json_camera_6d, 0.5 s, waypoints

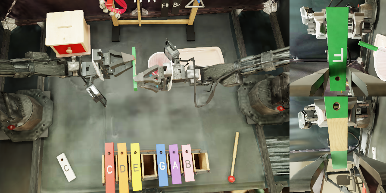R -19 -47 659, -100 6 0, 2 29 96, 46. L -40 -110 676, 100 -9 0, 2 28 96, 28. Camera 854, -1 -28 -96
{"right": {"position": [-0.019, -0.047, 0.659], "rotation": [-0.063, -0.956, 0.286, 0.016, 0.285, 0.958], "gripper": 0.046}, "left": {"position": [-0.040, -0.110, 0.676], "rotation": [0.092, 0.956, -0.277, 0.023, 0.277, 0.961], "gripper": 0.028}}

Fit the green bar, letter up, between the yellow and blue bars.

{"right": {"position": [0.030, -0.031, 0.662], "rotation": [-0.107, -0.983, 0.148, 0.009, 0.148, 0.989], "gripper": 0.047}, "left": {"position": [-0.037, -0.088, 0.675], "rotation": [0.084, 0.955, -0.284, -0.073, 0.290, 0.954], "gripper": 0.000}}
